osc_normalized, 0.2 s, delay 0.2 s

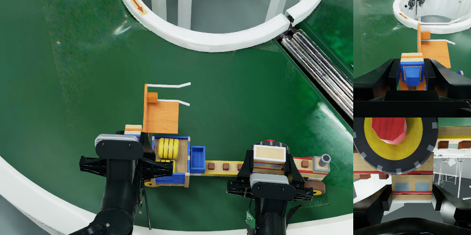R 385 -94 121, 97 10 -20, -10 100 0, 63. L 341 173 198, 89 12 -44, 14 -99 0, 32. Camera 10 22 1019, 42 9 -90, 20 -98 0

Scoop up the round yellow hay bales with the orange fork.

[0.004, -0.001, -0.006, 0.000, 0.000, 0.000, 0.38, 0.002, -0.001, -0.001, 0.000, 0.000, 0.000, 0.19]
